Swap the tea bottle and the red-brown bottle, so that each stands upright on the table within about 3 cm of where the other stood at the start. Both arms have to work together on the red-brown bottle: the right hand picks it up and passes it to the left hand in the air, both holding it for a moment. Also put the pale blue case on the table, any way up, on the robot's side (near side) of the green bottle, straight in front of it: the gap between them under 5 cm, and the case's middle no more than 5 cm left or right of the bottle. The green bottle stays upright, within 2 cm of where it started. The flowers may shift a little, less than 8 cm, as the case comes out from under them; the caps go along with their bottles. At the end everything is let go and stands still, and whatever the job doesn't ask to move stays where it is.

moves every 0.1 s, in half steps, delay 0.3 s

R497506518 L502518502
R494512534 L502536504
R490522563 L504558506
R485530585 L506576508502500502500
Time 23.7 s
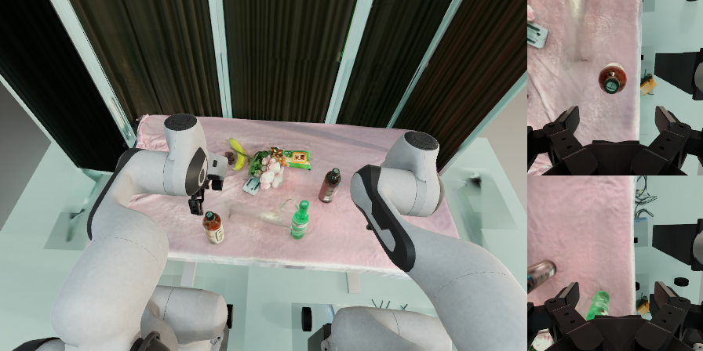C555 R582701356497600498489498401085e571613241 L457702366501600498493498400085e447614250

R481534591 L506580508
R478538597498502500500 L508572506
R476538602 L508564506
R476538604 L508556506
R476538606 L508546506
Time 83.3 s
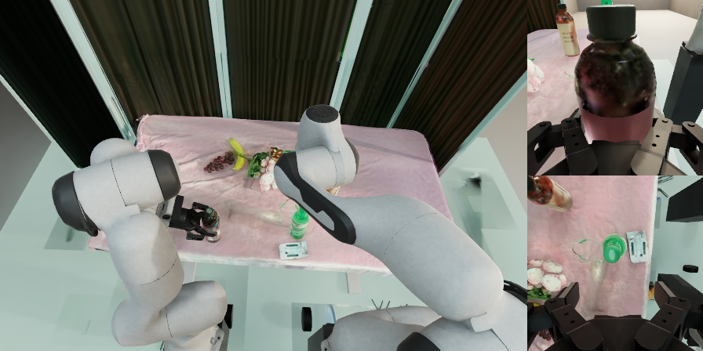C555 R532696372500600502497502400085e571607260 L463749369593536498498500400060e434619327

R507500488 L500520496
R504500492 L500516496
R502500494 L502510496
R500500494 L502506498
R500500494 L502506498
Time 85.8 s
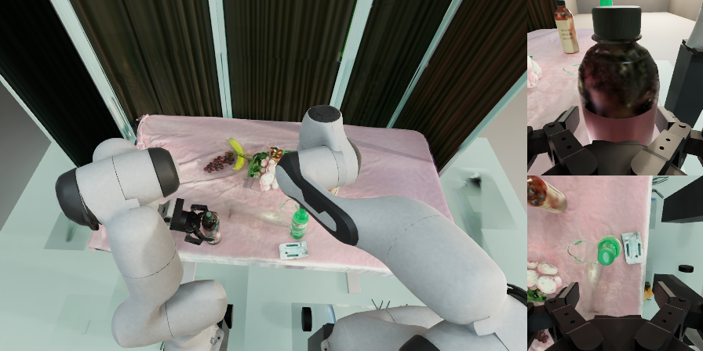C555 R533696370500600500497500400085e571608259 L462753368594534498498500400085e432622331

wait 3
L478494497
L458486498
L420464499
L388440499
L388428497
L402422498496504502500
L442440495494506502500
L474460494494506502500
L493478490492508502500
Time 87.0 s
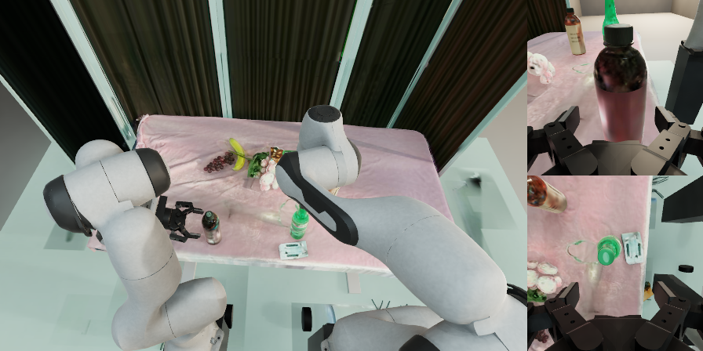C555 R533696370500600500497500400085e571608259 L448747369594533501500502400084e428622328

L501486488492508502500
L501488486492506502500
L501488488492506502500
L501488488492506502500
L501488488492506502500
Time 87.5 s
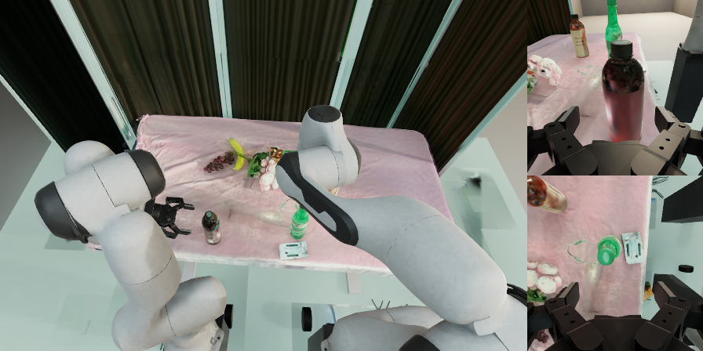C555 R533696370500600500497500400085e571608259 L442743370594534501501503400084e427620325

L501488488492506502500
L501488488492506502500
L500490492494506502500
L500492494
L498494498
L498496498
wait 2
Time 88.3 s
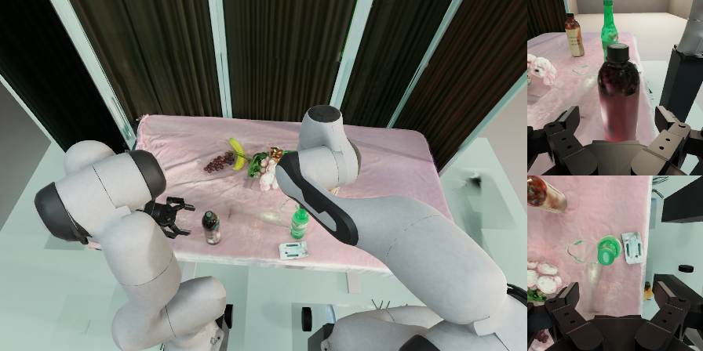C555 R533696370500600500497500400085e571608259 L443741369594534498498500400084e428619324

hold
hold
hold
hold
hold
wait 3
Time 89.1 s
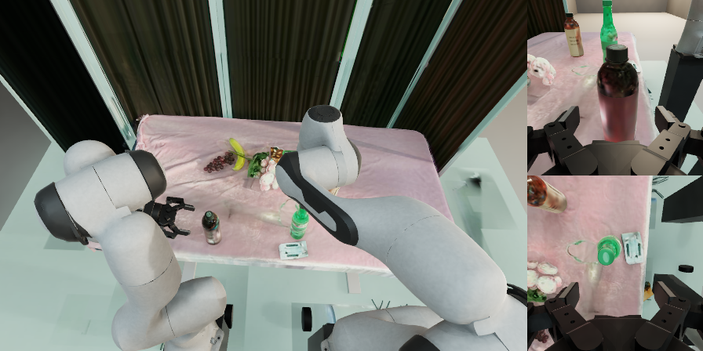C555 R533696370500600500497500400085e571608259 L443741369594535497498499400084e428619324

hold
hold
hold
hold
hold
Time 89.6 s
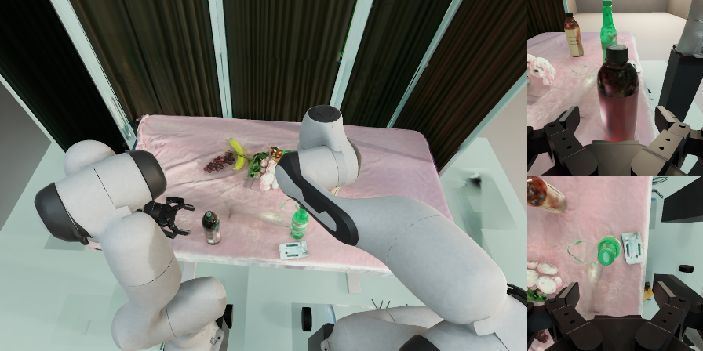C555 R533696370500600500497500400085e571608259 L443741369594535497498499400084e428619324

hold
hold
hold
hold
hold
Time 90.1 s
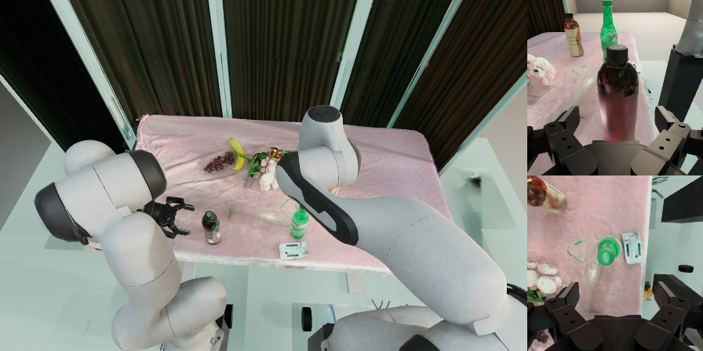C555 R533696370500600500497500400085e571608259 L443741369594535497498499400084e428619324

done
